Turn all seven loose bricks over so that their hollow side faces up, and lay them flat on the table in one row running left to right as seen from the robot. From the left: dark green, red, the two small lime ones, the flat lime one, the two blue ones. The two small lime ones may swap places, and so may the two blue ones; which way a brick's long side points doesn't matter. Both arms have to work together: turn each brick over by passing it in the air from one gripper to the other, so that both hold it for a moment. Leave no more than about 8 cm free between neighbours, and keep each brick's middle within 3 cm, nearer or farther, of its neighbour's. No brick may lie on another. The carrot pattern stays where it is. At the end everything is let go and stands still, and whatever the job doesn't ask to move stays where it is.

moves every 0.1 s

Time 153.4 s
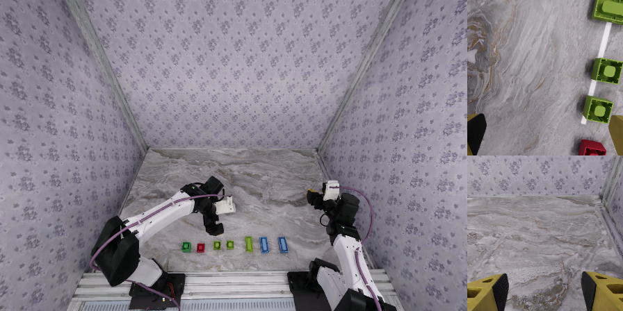C547 R596674356496536593600501504053 L489693328533594506522499402092

L503494501501501497500
L502496501
L502496502
L502496502
L502496502
L502497502
L502497502
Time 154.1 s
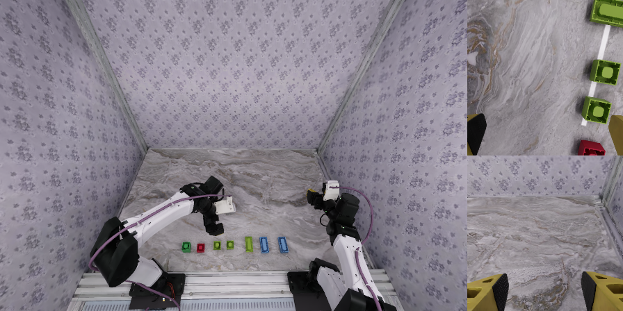C547 R596674356496536593600501504053 L489693328534594506521499402092

L501497502
L501497502
L501497502
L501497502
L501497503
L501497503
L501497502
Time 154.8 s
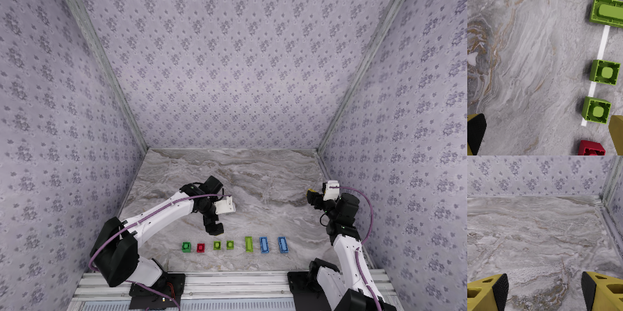C547 R596674356496536593600501504053 L489693328534594506521498402092

done
